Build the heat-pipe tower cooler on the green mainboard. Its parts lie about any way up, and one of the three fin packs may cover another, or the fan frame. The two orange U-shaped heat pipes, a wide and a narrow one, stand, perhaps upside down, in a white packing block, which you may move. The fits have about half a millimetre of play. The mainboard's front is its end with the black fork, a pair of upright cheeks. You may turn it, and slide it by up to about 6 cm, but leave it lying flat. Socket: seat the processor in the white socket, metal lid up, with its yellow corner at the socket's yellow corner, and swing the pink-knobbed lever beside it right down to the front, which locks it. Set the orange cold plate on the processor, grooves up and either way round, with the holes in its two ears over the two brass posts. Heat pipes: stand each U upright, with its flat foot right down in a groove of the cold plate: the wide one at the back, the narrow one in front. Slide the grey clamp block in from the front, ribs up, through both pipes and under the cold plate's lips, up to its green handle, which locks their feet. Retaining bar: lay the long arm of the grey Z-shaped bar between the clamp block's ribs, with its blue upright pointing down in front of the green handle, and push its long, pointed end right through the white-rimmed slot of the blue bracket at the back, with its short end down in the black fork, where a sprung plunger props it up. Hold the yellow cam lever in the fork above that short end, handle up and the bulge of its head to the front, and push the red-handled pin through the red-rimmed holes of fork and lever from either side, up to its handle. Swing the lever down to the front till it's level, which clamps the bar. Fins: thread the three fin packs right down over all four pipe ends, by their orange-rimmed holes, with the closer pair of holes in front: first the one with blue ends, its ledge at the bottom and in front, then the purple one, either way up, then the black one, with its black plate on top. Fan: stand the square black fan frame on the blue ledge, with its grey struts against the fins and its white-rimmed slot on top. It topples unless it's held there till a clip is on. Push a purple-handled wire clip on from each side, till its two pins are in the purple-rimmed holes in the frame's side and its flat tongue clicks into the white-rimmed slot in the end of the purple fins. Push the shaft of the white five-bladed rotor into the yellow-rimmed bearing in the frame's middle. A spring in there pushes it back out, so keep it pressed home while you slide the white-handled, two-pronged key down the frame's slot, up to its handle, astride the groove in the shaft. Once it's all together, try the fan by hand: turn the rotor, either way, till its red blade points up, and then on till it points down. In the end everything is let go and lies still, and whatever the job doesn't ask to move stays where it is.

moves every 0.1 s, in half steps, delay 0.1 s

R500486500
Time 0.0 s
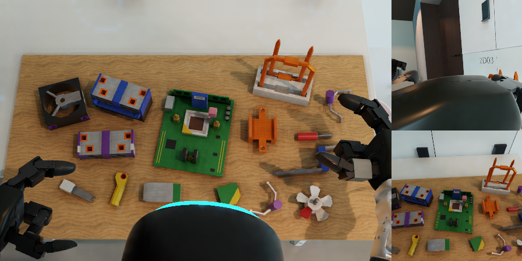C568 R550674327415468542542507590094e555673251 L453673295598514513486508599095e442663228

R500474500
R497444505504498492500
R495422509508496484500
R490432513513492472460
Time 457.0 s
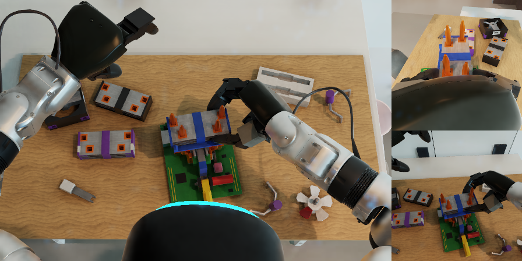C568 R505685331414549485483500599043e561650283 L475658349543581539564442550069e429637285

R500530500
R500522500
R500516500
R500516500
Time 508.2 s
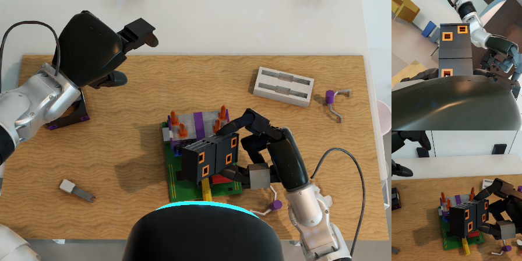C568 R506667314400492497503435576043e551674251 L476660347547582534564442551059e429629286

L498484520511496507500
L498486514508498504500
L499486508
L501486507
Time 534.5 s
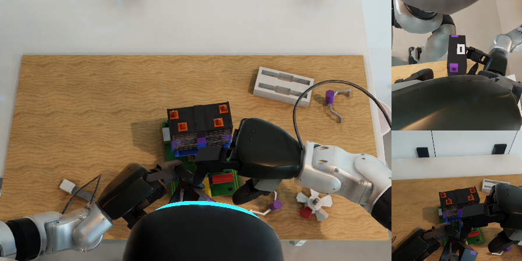C568 R504671300442570460419443517060e572646273 L494686296589535470543460581075e427652273

R494506489
R497502493
R497502493
R497502493
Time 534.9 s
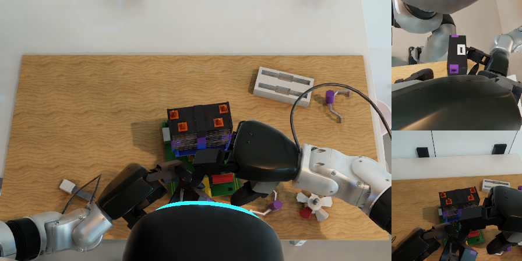C568 R504672299442571460419444517060e572647273 L494686296589535470543460581075e427652273

R497500493
R496500495
hold
hold
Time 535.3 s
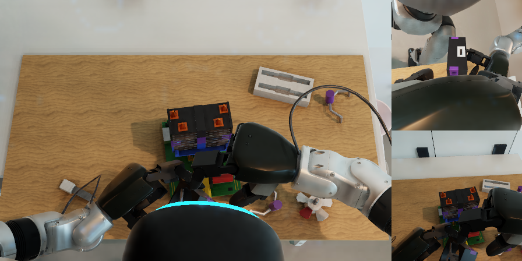C568 R503672299441570458420443518060e572647273 L494686296589535470543460581075e427652273

hold
hold
R496504498
R491510495
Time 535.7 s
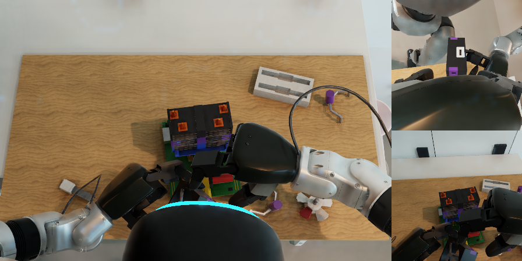C568 R503672299441569458420443519060e571647273 L494686296589535470543460581075e427652273

R492508493
R492510493
R492510493
R493512495
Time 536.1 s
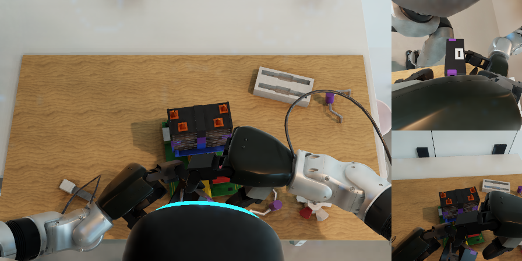C568 R502673298440568458421442519060e571649273 L494686296589535470543460581075e427652273

R492512493
R492512493
R492512493
R496508495503498498460
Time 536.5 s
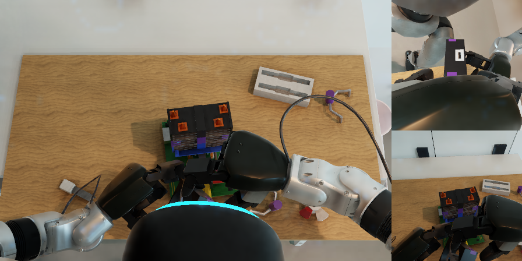C568 R500675297440568458420443519060e570650273 L494686296589535470543460581075e427652273

R498504497503498498460
R500502497502498499460
R500502500502498499464
R499500498502498499474
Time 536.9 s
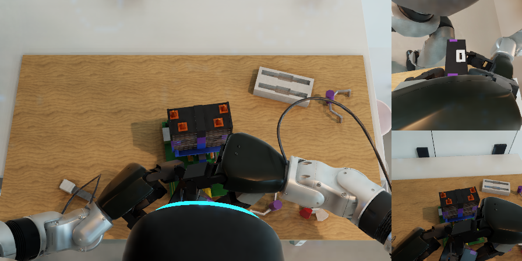C568 R500676296441569458420443519031e570650273 L494686296589535470543460581075e427652273

R499500498502498499474
R499500498502498499474
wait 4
L502500499500500500523
L500500500500500500523
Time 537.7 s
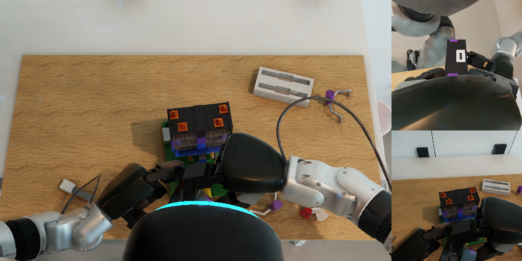C568 R500676296442569458420443518031e570650273 L493686296589535471543460581075e427652273

L500500500500500500519
L500500500500500500512
L500500500500500500508
L500500500500500500506
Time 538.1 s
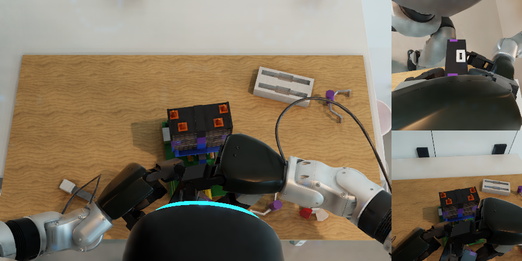C568 R500676296442570458419444517031e570650273 L494685296589535470543460581087e427652273

L500500500500500500505
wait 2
L494498502
L485494504
L473490508
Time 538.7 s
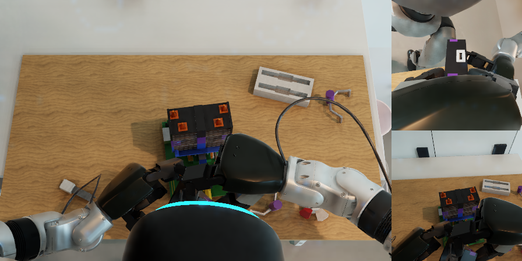C568 R500676296442570458419443517031e570650273 L493685296589534470543460581088e427651273

L467490513
L470490514
L481494508
L483494508
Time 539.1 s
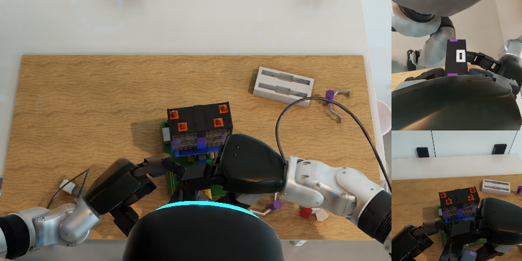C568 R500676296442570458419443518031e570650273 L489684298589534470543460581088e426649272

L483496508
L482496509
L482496509
L482494509
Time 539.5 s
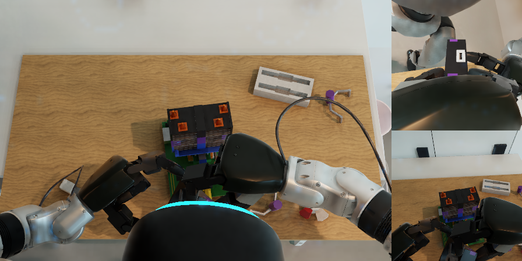C568 R500676296442570458419443518031e570650273 L486682299589534469543460581088e425648272

L482494509
L485496507
L489498506
L494500505
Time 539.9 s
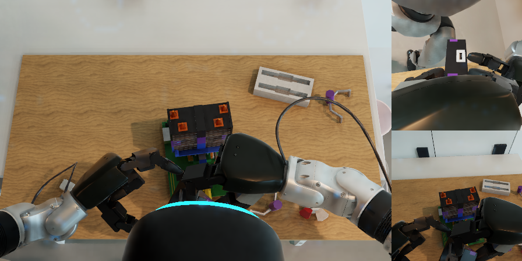C568 R500676296442570458419443518031e570650273 L485682299589534469543460581088e425647272

L494502505
L494502505
L495502504
L497500502
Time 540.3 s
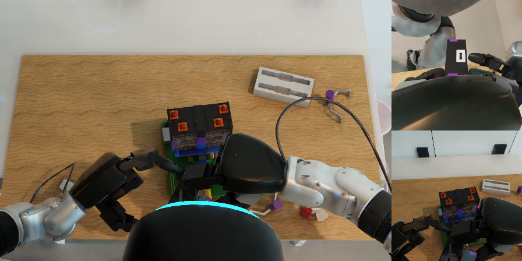C568 R500676296442570458419443518031e570650273 L484682299589534470543460581088e424647272

hold
hold
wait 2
L488496504
L476492509
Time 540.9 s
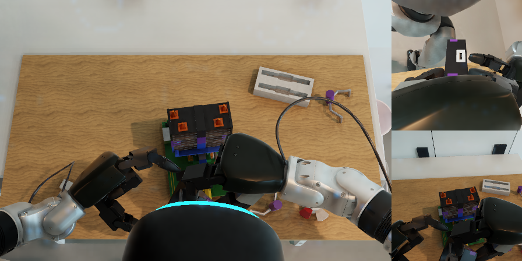C568 R500676296442570458419443518031e570650273 L484682300589535470543460581088e424646272

L471484528512504508500
L473476547524508517500
L485478558532510523500
L495482558533508525500
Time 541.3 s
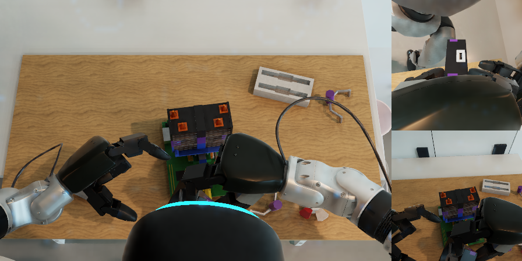C568 R500676296442570458419443518031e570650273 L479678307585545471549455574088e424643274

L499486560534506529500
L500486561534504529500
L498484565537500530500
L497482567537496530500
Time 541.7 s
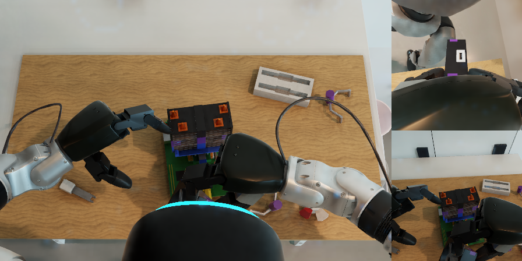C568 R500676296442570458419443518031e570650273 L479675316576562478559450564088e425640278

L497476569537494527500
L495470573537490527500
L493466575538486526500
L491464576537484524500
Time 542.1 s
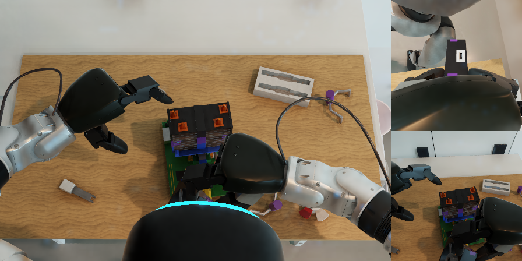C568 R500676296442570458419443518031e570650273 L479671327564576496565448556088e426637281

L490458577537482521500
L488452578539478520500
L486448578538474518500
L486446578537474517500
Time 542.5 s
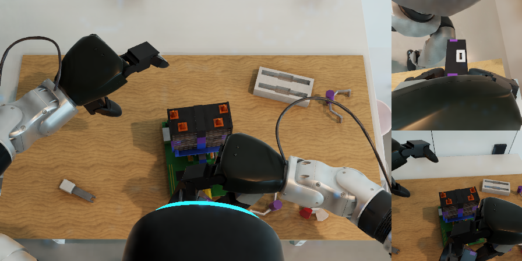C568 R500676296442570458419443518031e570650273 L476664341551583523566446552088e427635283

L492454560530480512500e509504511
L494466543522486508500e506508508
L494476525512492503500
L497480515508496501500
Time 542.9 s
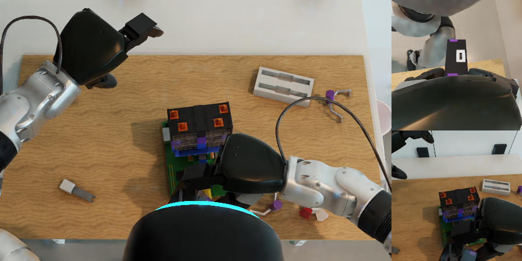C568 R500676296442570458419443518031e570650273 L475659348544582536565443551088e428635285

L499486508506498501500
L501488507
L501488507
L501488507
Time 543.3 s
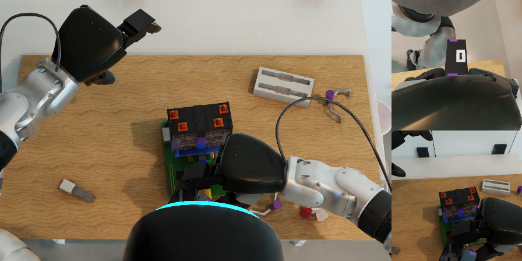C568 R500676296442570458419443518031e570650273 L475659348543582537565443551088e428635285

L502490506
L502494503
L501496502
hold
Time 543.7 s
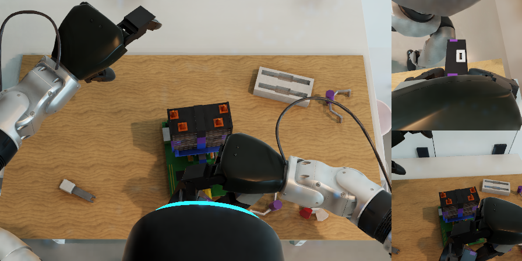C568 R500676296442570458419443518031e570650273 L475658349543582538565442550088e429635285

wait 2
R503496507488504489490
R507492515477508477490
R507490518468512472490
R505492516463512470490
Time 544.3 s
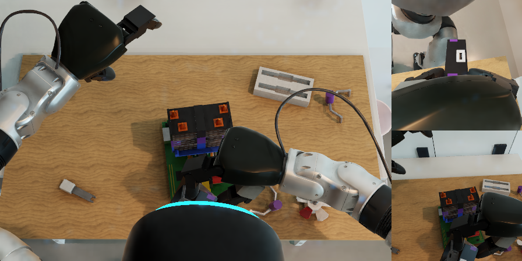C568 R501674299447571453415454525031e570647275 L475657349543582539565442550088e429635285

R505492516465512469490
R508492517464512467490
R508492517464512467490
R509492518465512469490
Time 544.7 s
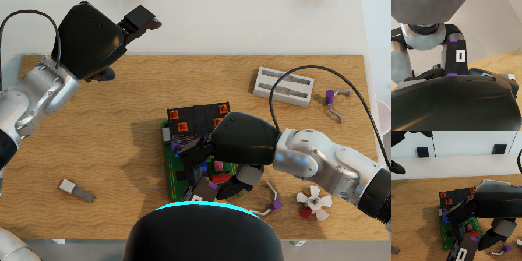C568 R502672302457570442411477539031e569643279 L475657349543582539565442550088e429635285

R507492518465510469490
R509494521465512469490
R510494522464514467490
R513494523465514466490
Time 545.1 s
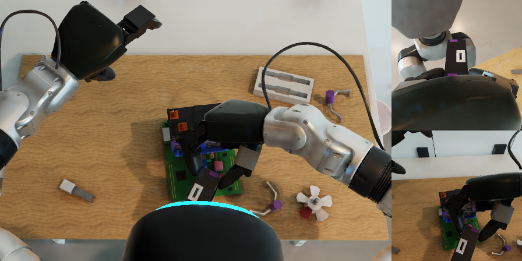C568 R502670305465565432411498545031e566639284 L475657349543582539565442550088e429635285

R510492522465514466490
R512492524467514468490
R512492524467514468490
R513494523471512470490
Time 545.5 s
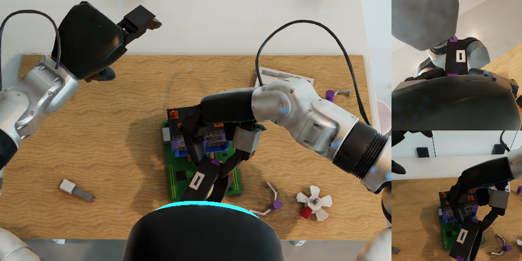C568 R503668308472556422416525548031e560635289 L475657349543582539565442550088e429635285

R511496520478512476490
R509496518481510479490
R509494518481510479490
R509492518480510478490
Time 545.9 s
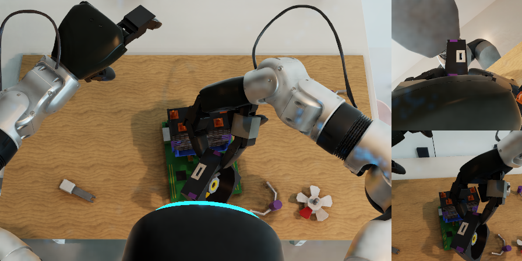C568 R504667311476547415423545546031e554632293 L475657349543582539565442550088e429635285

R510492515482510481490
R508494514486508486490
R506496511494506492490
R505498506
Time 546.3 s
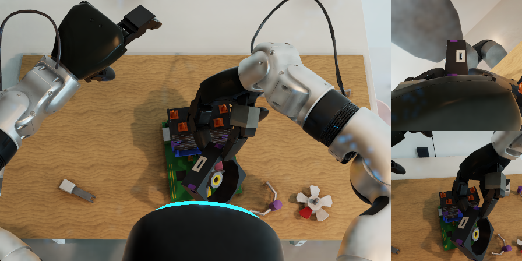C568 R505667313477542412429554545031e550631295 L475657349543582539565442550088e429635285

R504498505
R504498505
R504498505
R502498503
R502498503
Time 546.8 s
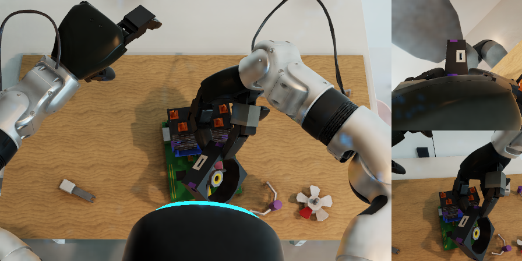C568 R505666313476542412430555545031e550631295 L475657349543582539565442550088e429635285

hold
hold
hold
L515488478500502500460
L533476455500502503460
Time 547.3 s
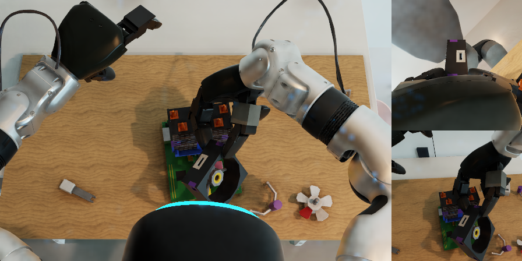C568 R505666313476542412430555545031e550630295 L475657349542582539565443550082e428634284

L545468438501504504460
L532480457498502501472
L532492454499504506483
L536500446499506511492
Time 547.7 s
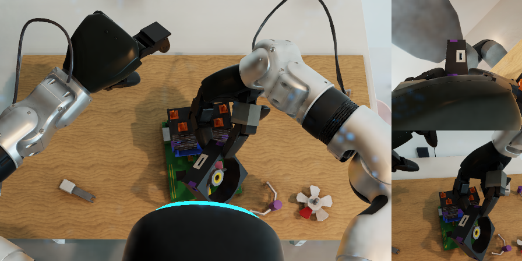C568 R505666313476542412430555545031e550630295 L482652340542582538568444548041e426632282

L543500432502508516500
L529502453502506512500
L531502452502508519500
L533506445501512527500
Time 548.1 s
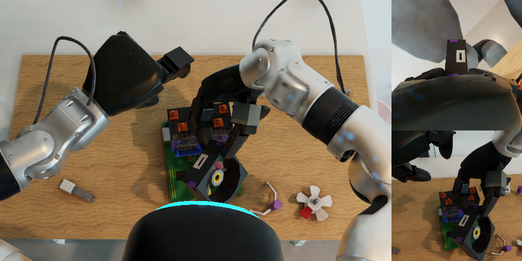C568 R505666313476542412430555545031e550630295 L488651331537585537574449544039e426630281

L533506448503514526500
L530508451502516529500
L529510453502518534500
L530508451503522539500
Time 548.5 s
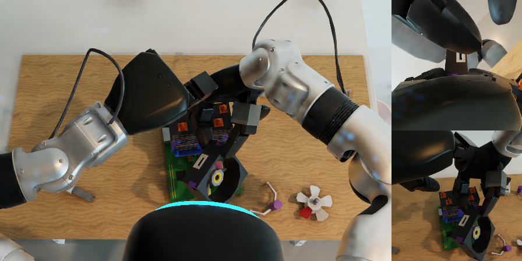C568 R505666313476542412430555545031e550630295 L494651323527589537584460536039e427629284

L527512453502522542500
L523512458502520542500e529500533
L522514460502522542500e534500537
L518510465502522542500
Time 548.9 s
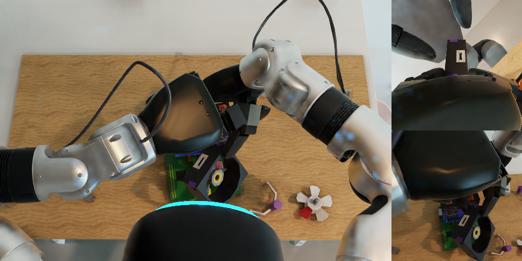C568 R505666313476542412430555545031e550630295 L501652314508593536597484520039e433627290

L519504469505522542500
L516510469504520543500
L513514472501520543500
L510516477501518543500
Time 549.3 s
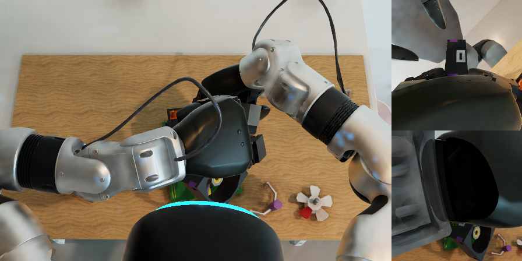C568 R505666313476542412430555545031e550630295 L505651308491591541600507504039e441623296

L508516478501518543500
L508516481501518543500
L506516482501518543500
L506516485501518543500e551490516
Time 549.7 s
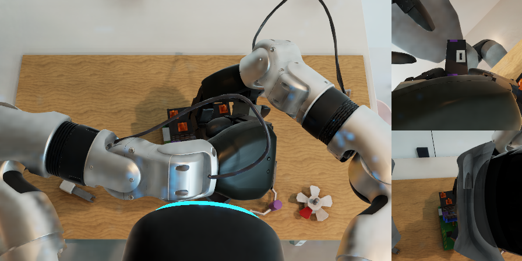C568 R505666313476542412430555545031e550630295 L508652303476585546594532491039e451619300

L504516486501520543500e551492513
L504514489502520542500
L504510492502520542500
L502514493502518542500
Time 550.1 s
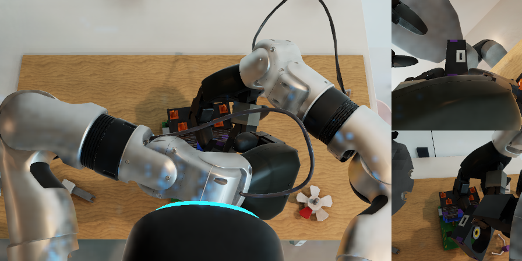C568 R505666313476542412430555545031e550630295 L510653300463576553582554480039e460616302

L501514494501518543500
L499516496502518542500
L499518498502518542500
L491524507502516537500
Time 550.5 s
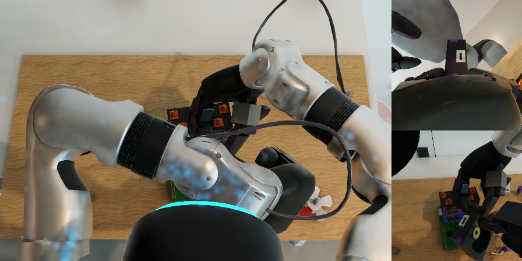C568 R505666313476542412430555545031e550630295 L511655299454564561563572472039e469613302

L484526515502512532500
L481524518502508524500
L486520514501506517500
L487516513500502510500
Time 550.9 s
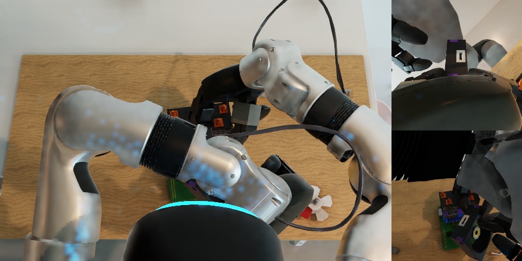C568 R505666313476542412430555545031e550630295 L509658300450556565549581468039e472614301

L490514513
L489514512
L488514514
L487514513
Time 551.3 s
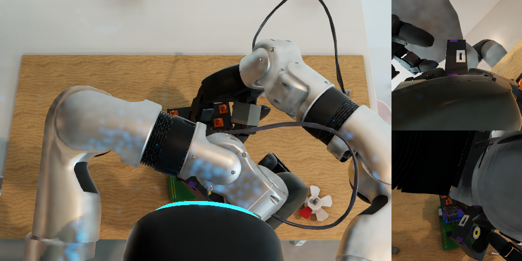C568 R505666313476542412430555545031e550630295 L508660302449555566548582468039e472614302

L490512510
L492510506
L494508505
L495506504
